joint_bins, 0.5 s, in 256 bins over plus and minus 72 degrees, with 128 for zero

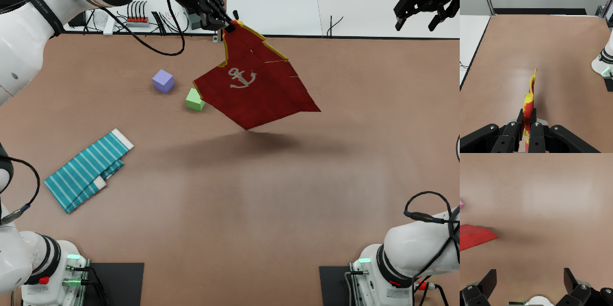R joints 2 3 -2 -79 3 78 -2, 539 -510 498, -8 4 -100, 5 -100 -4, 89. L joints -53 9 13 -79 -33 113 54, 470 -19 567, 2 -65 -76, -100 -2 -1, 12. Camera -147 -15 1145, 44 -1 -90, 1 -100 2

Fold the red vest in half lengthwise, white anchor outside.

128 128 128 128 128 128 128 255 128 128 128 128 128 128 128 0
